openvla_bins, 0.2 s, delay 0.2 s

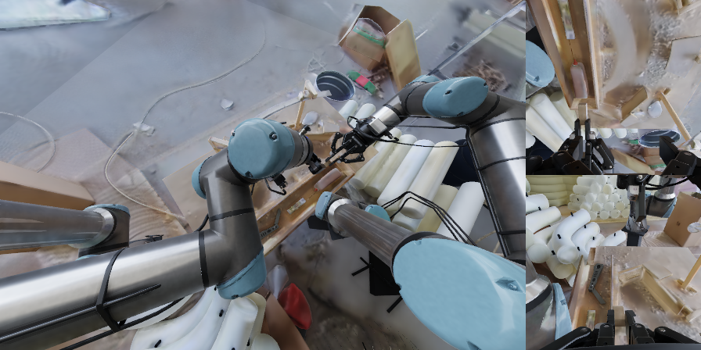R 247 -50 538, -67 62 41, -60 -77 19, 15. L 136 -77 452, 47 -15 87, -61 -77 19, 88. Camera 765, 9 -30 -95

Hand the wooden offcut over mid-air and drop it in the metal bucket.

128 128 128 128 128 128 0 128 128 128 128 128 128 254
